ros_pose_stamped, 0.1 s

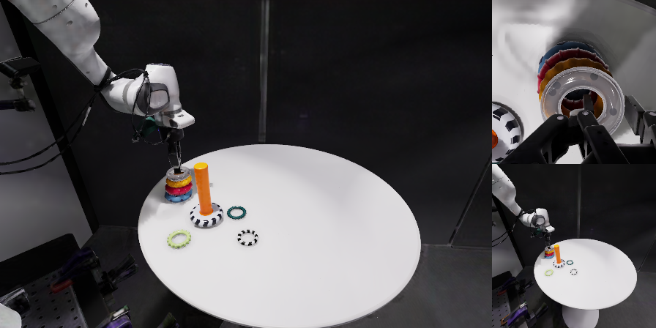R 543 258 98, 0 0 -100, 55 84 0, 37. Camera 195 -488 541, 59 65 -48, 74 -68 -1
pose: {position: {x: 0.5431, y: 0.2575, z: 0.0984}, orientation: {x: 0.285, y: 0.958, z: -0.001, w: 0.000}}
gripper: {position: 0.0369}

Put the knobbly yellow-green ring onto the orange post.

pose: {position: {x: 0.5447, y: 0.2573, z: 0.1001}, orientation: {x: 0.285, y: 0.959, z: -0.003, w: -0.001}}
